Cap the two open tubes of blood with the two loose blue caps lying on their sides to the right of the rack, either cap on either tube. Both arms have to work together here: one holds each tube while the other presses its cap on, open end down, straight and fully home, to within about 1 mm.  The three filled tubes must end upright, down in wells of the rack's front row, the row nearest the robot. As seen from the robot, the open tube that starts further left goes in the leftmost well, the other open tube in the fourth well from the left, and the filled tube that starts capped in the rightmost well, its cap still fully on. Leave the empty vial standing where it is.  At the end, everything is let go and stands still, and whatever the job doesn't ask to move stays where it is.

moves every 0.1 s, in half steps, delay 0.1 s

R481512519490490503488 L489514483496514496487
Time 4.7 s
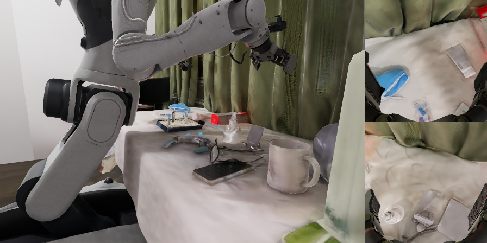C511 R582497451561561551563501423121e471488407 L516493606581558509513498401121e414485548

R460524539478480503488 L478528465492526495487
R438536560468468504473 L461550454489538491470
R425544573464460506479 L456556443487546485477e412476538
R419548579464454506468e528484462 L448566439485546481465e390458561
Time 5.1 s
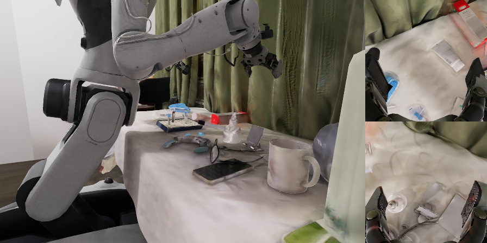C511 R571504461548573548577490438092e473487404 L512498596585549483485492402089e405482553

R419546581466452506478e542482461 L444572436487546479476
R419548577468448508468 L443576432484544473465
R421546579473446510478 L439578422486548467476e443400634
R423548577477448510481e566484496 L428584410483552457479e489426613
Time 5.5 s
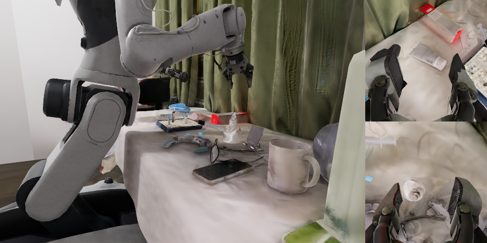C511 R556513475529584545593485467059e479485401 L507506588586534462463490408053e390474566

R423546579479448509491e572480501 L413592399481556447491e532452598
R440540556482458507495 L410584404479552447495e553470581
R457528545488468507500 L404576406481550447500e570486566
R479514523496484504500e530490502 L409560424483544459500e559492550
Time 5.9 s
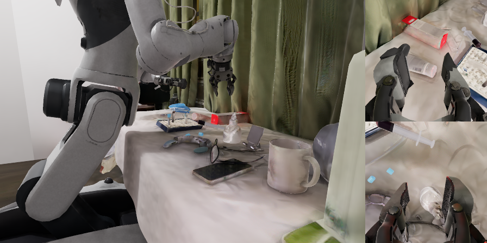C511 R541522489508592539599490503045e490482402 L504516578584512447447496415038e392468577

R495502510e522488493 L418542443488536473500e544494535
R504502494 L440526466493524486500e528494522
L477514489498508500500
hold
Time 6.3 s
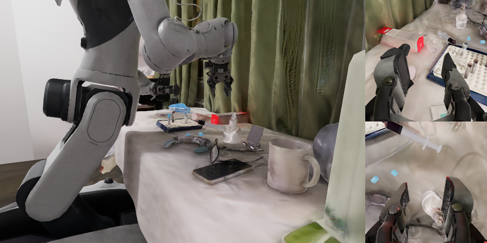C511 R541522490507592540599490505045e493482402 L493521571576500435435498424038e397467581

hold
hold
hold
R477506524498494500500
R453514545496490502500
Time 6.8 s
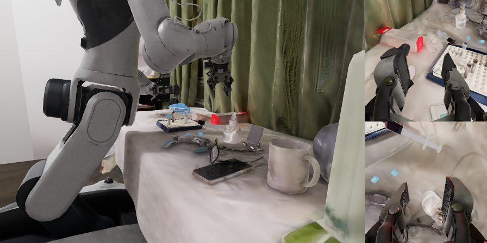C511 R539523491507592539599490506045e493482403 L493521571576500435435498424038e397467581

R426518571498486504493e516504531
R417520580498484504493e522502535
R413522580496482502491
R413522584498482504495
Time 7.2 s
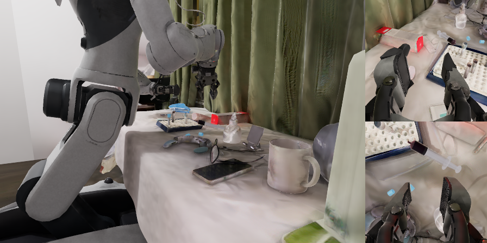C511 R526527503501593537599493515038e495483409 L494521571576500435435498424038e397467581

R410520588500482506493e510508561
R411520586498484506495e516502563
R417520582498482502493
R417520582500482502495
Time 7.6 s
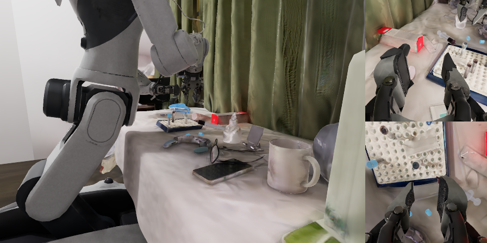C511 R509532519494593535597496526030e496484421 L494521571576500435435498424038e397467581

R417526578500484506500
R421532575500484506500e499496570
R441528556500488504500e507492552
R462522539498492500500
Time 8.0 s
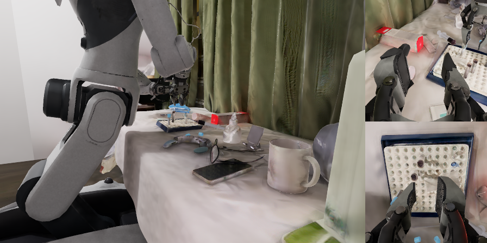C511 R494538534487593534593500536026e494485433 L494521571576500435435498424038e397467581

R481510519
R491500511
R500498504
hold
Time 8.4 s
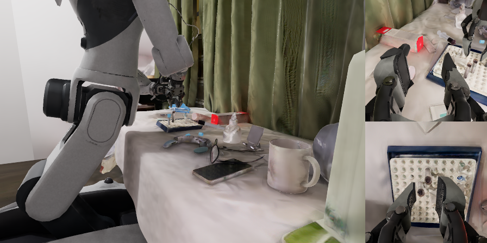C511 R490540537486593533592500538026e494484438 L494521571576500435435498424038e397467581

hold
R500512506
R501526510
R498532506
R498530502
R498522500
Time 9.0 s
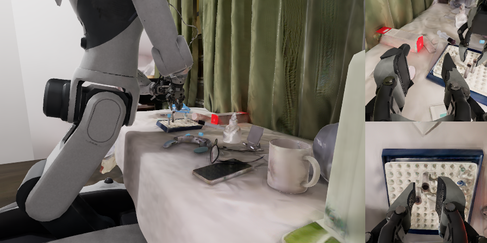C511 R491545539487593534593500538026e494484439 L494521571576500435435498424038e397467581

R496516500
R496508500500498502474e508496499
R496504500500498502474e510496499
R504500498500500500485
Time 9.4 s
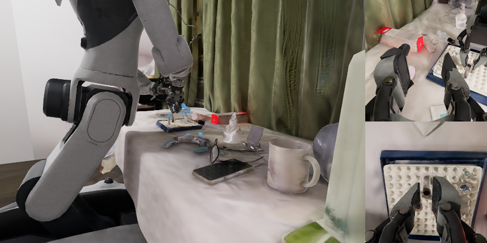C511 R490547539486593534592500539013e494484439 L494521571576500435435498424038e397467581

R502502498500500500490
R502502498500500500490
R500502498500500500490
R500500498
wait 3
R502494500
R504488502
R504476506
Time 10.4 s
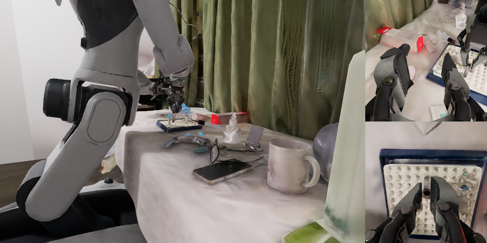C511 R490547538486593533592500539010e495484439 L494521571576500435435498424038e397467582

R505466510 Le505490516
R505452510 Le505486518
R503442510 L498502498
R513418511 L501500480502492502500
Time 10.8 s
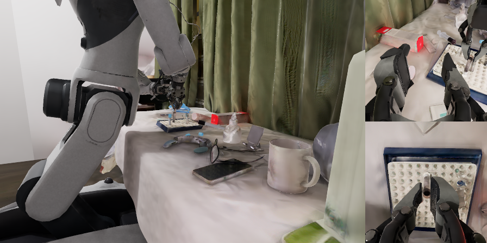C511 R491539538486594532592501539010e498482439 L493521571575500434434498425038e395466582

R525398510504502500490e547474509 L504500462502482504500
R543384515506506500490e563462512 L499498418500466504500
R559388510504504496490 L501498390500452504500e399492420
R553410509 L500496370492450499500e417504399
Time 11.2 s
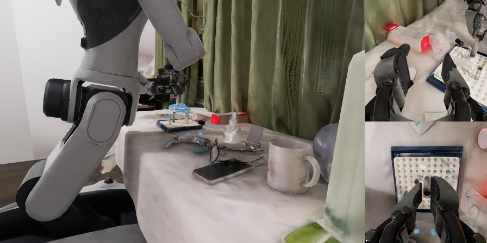C511 R496522539486593533593501537010e505479441 L495521561587504450450501413038e386466575

R539428510504504500490e555458508 L504494373490452495500
R518460507e548462501 L526498408490472497500
R514484503 L546498441492490499500
L550496475
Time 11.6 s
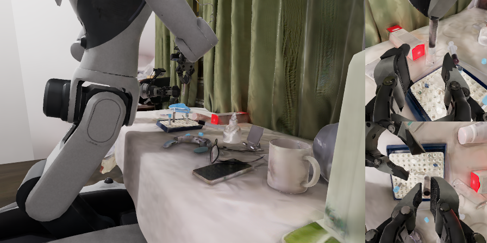C511 R503511540487593534594501534010e513472442 L499521542597501474474499403038e377469557

R498496504e528474498 L539500479
R498496504e528474498 L519502489
R508498499 L505502492
L499502492
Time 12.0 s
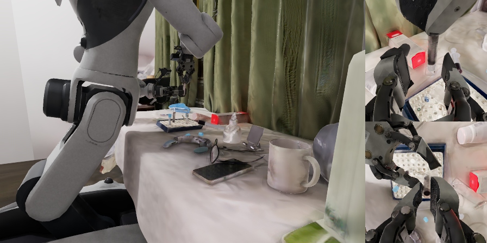C511 R503511540487593534594500535010e516469441 L505520540597500476476500403038e381472555

R496498502 L499502492
R496498502 L499502492
L499502492
L500502496
